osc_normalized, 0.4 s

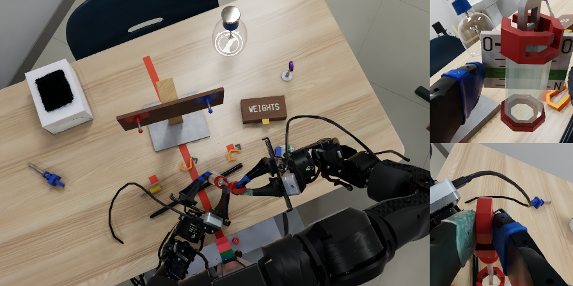R 160 -76 218, 4 100 -4, 92 -2 40, 8. L 213 -46 100, 63 -76 13, -65 -61 -46, 52. Camera 76 21 1105, 21 -9 -97, -39 -92 0

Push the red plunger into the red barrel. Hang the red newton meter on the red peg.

[0.050, 0.029, -0.118, 0.000, 0.000, 0.000, 1.00, 0.000, 0.000, 0.000, 0.000, 0.000, 0.000, 0.20]
